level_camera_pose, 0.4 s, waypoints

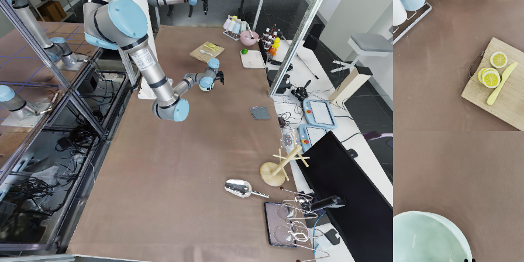R 107 949 1098, -5 96 29, 17 29 -94, 3. L 106 704 1940, 16 99 -3, -14 0 -99, 87. Camera 1005, 1 82 57, 100 -1 0
R527737524495596529517529406003 L527676735516599497486500401087

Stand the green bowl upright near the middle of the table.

R526738525495596529516529406044
